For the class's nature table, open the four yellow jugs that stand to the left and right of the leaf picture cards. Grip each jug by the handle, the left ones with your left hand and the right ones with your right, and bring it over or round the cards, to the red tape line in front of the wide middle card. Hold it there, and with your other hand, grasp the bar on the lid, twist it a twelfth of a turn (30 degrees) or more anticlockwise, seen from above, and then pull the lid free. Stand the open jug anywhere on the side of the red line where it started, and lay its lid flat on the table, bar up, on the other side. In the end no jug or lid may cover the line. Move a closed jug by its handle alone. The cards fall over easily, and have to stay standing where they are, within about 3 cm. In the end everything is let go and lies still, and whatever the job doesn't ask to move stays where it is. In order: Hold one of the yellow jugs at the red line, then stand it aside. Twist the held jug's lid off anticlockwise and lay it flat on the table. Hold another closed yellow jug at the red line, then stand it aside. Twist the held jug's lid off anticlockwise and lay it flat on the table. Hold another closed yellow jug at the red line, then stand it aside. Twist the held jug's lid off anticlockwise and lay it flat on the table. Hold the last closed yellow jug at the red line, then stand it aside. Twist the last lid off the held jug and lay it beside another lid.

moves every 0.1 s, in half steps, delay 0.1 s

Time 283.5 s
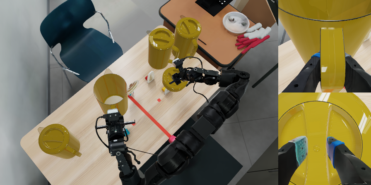C569 R547815390466588534583510555020e617761359 L466758326483542589598502518007e494771243

R534524483498506499490 L447496499504484500494
R533520480499502497490 L453502500506486501494e500510516
R536518479502502497490 L447512503506482501494e500514519
R545524476501502494490e526500464 L432520504506478501494
R534518483e518508466 L454510503504486500494
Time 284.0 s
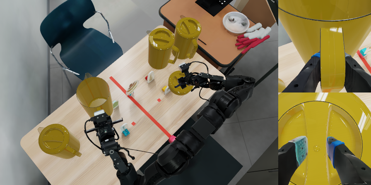C569 R556820386470588537586508551020e623762352 L450763325467543584593502536007e493773246

R530520481 L461516507506488501494
R535524477502500497490 L455526508506484501494
R541530471 L447542508504480500494
R528522477500500496490 L464524506504488500494
R522526483e505516468 L470524508506490501494
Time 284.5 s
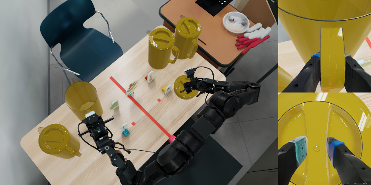C569 R564825381473589538587506549020e627762345 L439773325455544578587502549007e494776249

R517536482502498497490e502526462 L465532512508488502494
R524548475499500495490 L461550511504484500494
R520536482500500493490 L474534508504490500494
R513536487 L478530510506492501494
R508544486 L475538511507492504494
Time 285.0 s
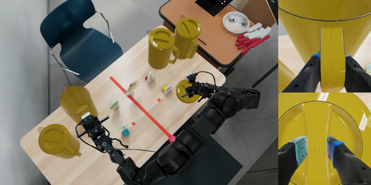C569 R568833378475588539587503550020e627766338 L431785327447542573581502558007e496779253

R509552485500498496490e487534467 L473558510504490500494
R505536491e489528468 L481540508504492500494
R502532492 L487528506506494501494
R503528499 L486520508507496504494
R502530497 L490524506
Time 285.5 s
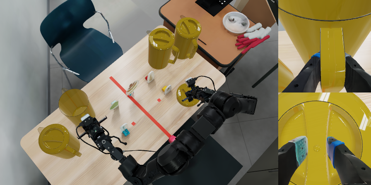C569 R569843376476589540587501550020e625771333 L427799328442543570577501563007e498781256

R503526495 L492518505
R501518498 L491504507507500504494
R501514498e490514485 L494500506505498503494
R498514499e491514483 L496498507505500503494
R503514499 L496498507507500504494
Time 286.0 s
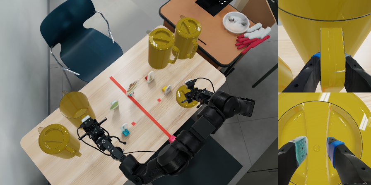C569 R569847375476589540587501550020e623774331 L426805328442543569577502564007e499782257

R504514500 L495500504
R503512499 L498504503
R500512500 L499508502
R498508499 L499506502
R500508496501498498524 L502506501500500500540
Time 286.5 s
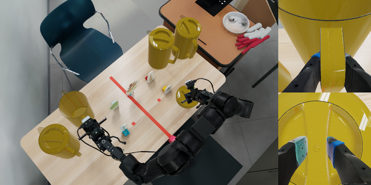C569 R570849376476588540587501550020e622775330 L425805328440540570576501564006e499782258

R502506492501498498524 L502504501498500499540
R502506492499500497520 L502504501499500497540
R502504497 L500502500499500497530
R502504497 L501502498499500497516
L501502498500500500506
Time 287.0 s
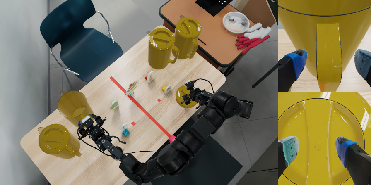C569 R569850376476588541587500550043e622776330 L425806329441540570577502564060e499783258

hold
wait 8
R500472500 L520492479
R501446498 L538486455
R499448502 L530486457
R499448509504500505507 L529482459
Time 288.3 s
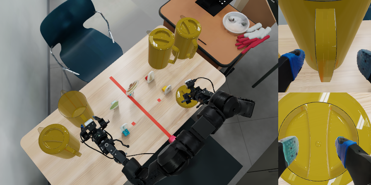C569 R569843376477588541586499550043e624773330 L431805323441540570577501564063e503783251

R504436516506500506507 L539478454
R506428522509500505500e519478488 L541480447
R506434529513502505508e514486480 L525490470
R505438538515504509508 L506494490
R508442542517504510505 L498494499
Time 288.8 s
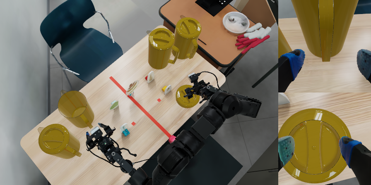C569 R571830381474584547587500549055e628768329 L437802315441540570577501564063e509781242

R509444547520502510500 L497494501
R510446553522502511500 L497494501
R510448553522504511500 L498496499
R512452554522504511500
R513454557523504512500
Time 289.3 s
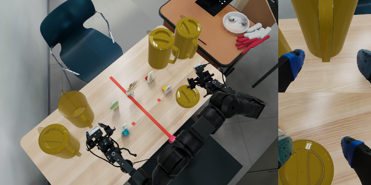C569 R573815395468570563589499546057e630766328 L437802315441540570577501564063e509781242

R515460553520506510500e495510492
R516462551520506510500
R515454558523506512500
R514458555523506512500
R515458553523506512500
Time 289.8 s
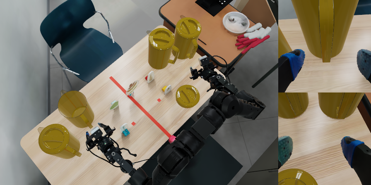C569 R576806408465554576591498542057e629768327 L437802315441540570577502564063e509781242

R514460550521506512500
R513462548519506511500
R509474531512502507500
R508478526510502506500
R506478525510502506500
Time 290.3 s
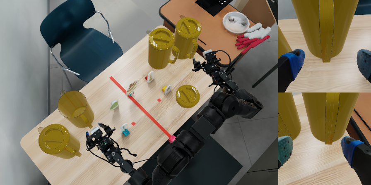C569 R579800417465542583592499539057e627770328 L437802315441540570577502564063e509781242

R505478524511502504500
R505480519510502503500
R504482516507500504500
R502482515507500504500
R502484515508502502500
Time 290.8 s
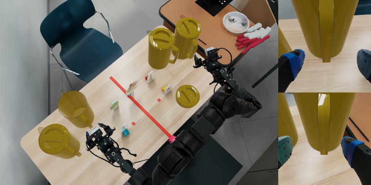C569 R580796421465536586593500538057e626771329 L437802315441540570577502564063e509781242

R502484515508502502500
R502486513505500503500
R500490507
R500492504
R498492503
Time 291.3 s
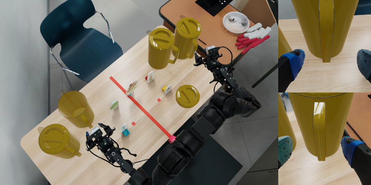C569 R581795423465533588593500537057e626771330 L437802315441540570577502564063e509781242

R498492503
R498492503
R499494502
R499494502
R500496500
hold
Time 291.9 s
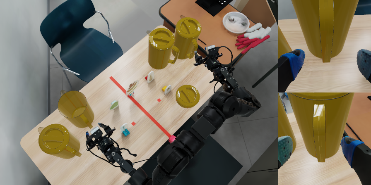C569 R581794424465532588593500537057e626771331 L437802315441540570577502564063e509781242

hold
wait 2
R491514523497500498500
R481530547490500497500
R476536560485500494500
R476538563485502494500
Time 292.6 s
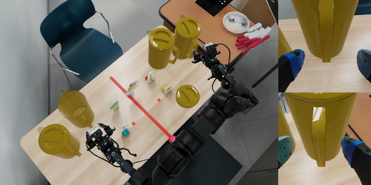C569 R578798431465537586593500537057e623772338 L437802315441540570577502564063e509781242

R485522540490502497500
R490518529492500498500
R487520530490500497500
R486518531490500497500
R488512528492500498500
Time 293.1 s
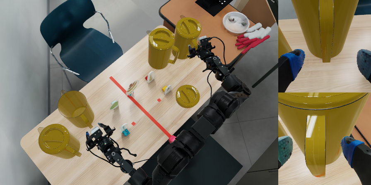C569 R575803439467544583593501537057e617772347 L437802315441540570577502564063e509781242

R495508516495500497460
R500506504498500499460
R498502499500500500460
R498502499500500500475
R498504499498500499490
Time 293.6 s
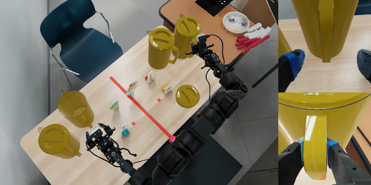C569 R574804442467547582593501537010e615772351 L437802315441540570577502564063e509781242

R500504500498500499491
R498502499500500500491
R498502499500500500491
R501488498503500499491
R500472500506500501491
R500448500510500503491
R501426505516500505491
R498434511516500505491
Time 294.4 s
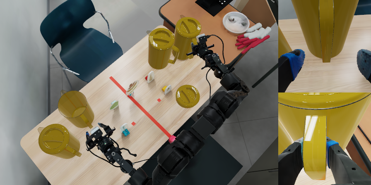C569 R574802440467548582593501537009e616772350 L437802315441540570577502564063e509781242

R497452512514500504491
R498474508508500502491
R498476508508500502491
R498474508508500502491
R499474509510500503491
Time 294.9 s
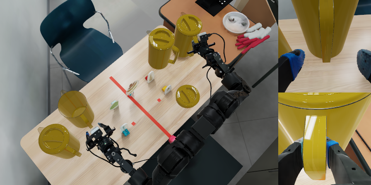C569 R574798441466545583593501537009e617771350 L437802315441540570577502564063e509781242

R499478509508500502491
R500488504
R499496502
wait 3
R514488476500494500491 L510492506498506499500
R530478453497490501491 L521488512496514500500
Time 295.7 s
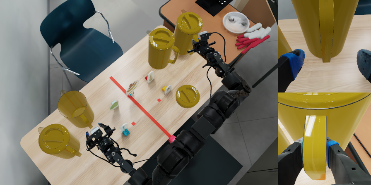C569 R575794440465541584593501538009e619770348 L438801315441540570577501563063e508781242

R530482450497488498491 L521486512496514500500
R530488446495488497491 L522490511496514500500
R531484440496486500491 L527488514496516500500
R536482435496486500491 L530486513494516499500
R528492454496492500491 L522490511496512500500
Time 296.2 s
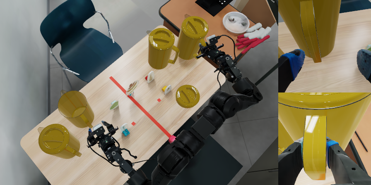C569 R582788427456543579587501549009e628766337 L443798318451543575585504553063e507779240

R523490451498492499491 L518492509497510501495
R524484437497486501491 L520492510497512498495
R527482428497484501491 L523490512497514498500
R523492451496492500491 L515492509497508501500
R512488449497490501491 L515492509497508501500
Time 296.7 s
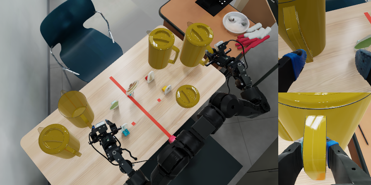C569 R587784415449544574582500557009e631763325 L447796320457546578589504546059e505777239

R504482435497482501491 L519490511496512500500
R502480422497478501491 L520486514496514500500
R506490448497488501491 L514490511497510501500
R489490452496486502491 L517492510497510501500
R473488444496480502491 L522492511496512500500
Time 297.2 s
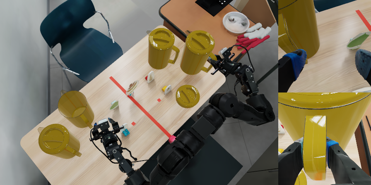C569 R587779401439544565573499569009e632760315 L451794322464549580592506538059e503776239

R460484430496474502491 L522486513497514501500
R478492454497484501491 L513490510498510499500
R470494464497486501491 L515492509498510499500
R458494461496482502491 L519490511496512500500
R442492449495474504491 L522488513496514500500
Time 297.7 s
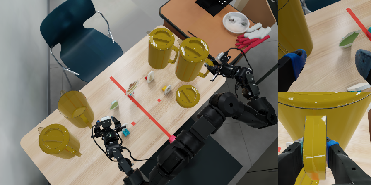C569 R577775390428545553558498581009e633757312 L455791324472551581596506529059e501775239

R462498466495482504491 L514490508499508502500
R460502469495482501491 L514492508497508501500
R449502465495480501491 L520492510496512500500
R434500454496472502491e501506522 L522488513497514501500
R433500453495472504491e500508528 L527486514497516501500
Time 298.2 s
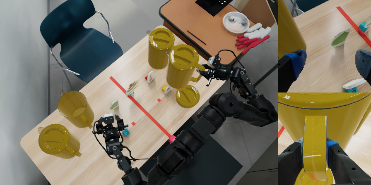C569 R564774381419545537541499591009e634756315 L459789327479553582598507520059e499773239

R434502458497472505491 L529486515495518501500
R448504467496478502491 L521488512495514501500
R451504466495480504491 L521488512497512501500
R444508462495478504491 L526488511496516500500
R450506463495478504491 L524488510497514501500
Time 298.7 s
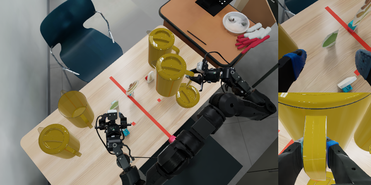C569 R552775374413545521523499597009e634757323 L465786329488556582599507509059e496772241

R451510461495478504491e501486545 L522488511496512502500
R447518459495480504491e500484551 L525490513496514500500
R452522455493478503491 L523488512497514501500e481484505
R458528454495480501491 L522488511497514501500e482482503
R459534455496484502491 L524490510495516501500
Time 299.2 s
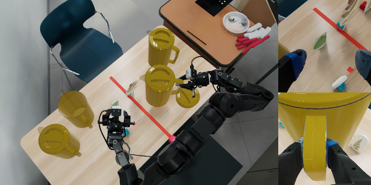C569 R538780363410544502501499600009e633756336 L471784332498559581600507497059e492770243

R464538455496486500491 L522490511497514501500
R470542457493488500491 L523490509497514501500
R472550460495490501491 L526492511496514500500
R478550463496492500491e483516525 L523490512497514501500
R482558471496494500491e482526510 L533488515497518501500
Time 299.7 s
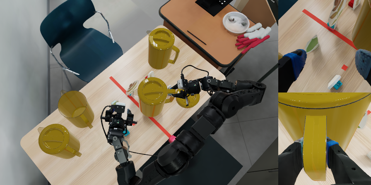C569 R531791353411545491490499599009e629758344 L476781334507562578599508485059e489768246

R486564477 L541488517496524500500e479490523
R490566482493500500491 L543486518496524500500e480490525
R494544487493500500491 L549488520492528502500
R495526492493502503491 L562488525490536501500
R496516495493502503491 L572490531493540500500
